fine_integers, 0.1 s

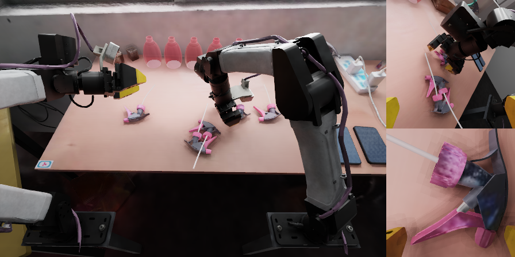R 387 -129 21, 11 -28 -95, -95 -31 -2, 89. L 328 147 206, 33 -89 -31, -49 -44 75, 93. Camera -80 -6 558, 59 0 -81, 0 -100 0
38685,-12867,2147,23887,-17306,3853,8887,32820,14730,20552,19194,-2972,6931,9343

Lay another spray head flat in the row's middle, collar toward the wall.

38606,-12692,2749,23940,-17353,3807,8918,32892,12901,18535,21225,-528,6007,9360
